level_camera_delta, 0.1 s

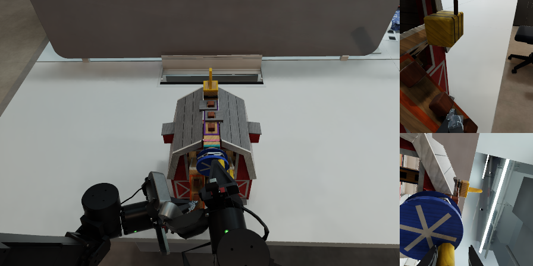R 17 437 282, -12 0 99, -20 -98 -3, 25. L -38 575 283, 94 14 30, 30 -1 -95, 0. Camera 701, -3 77 64, 100 3 0

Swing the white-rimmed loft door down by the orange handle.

R500500500500500500499 L499525498501499500500
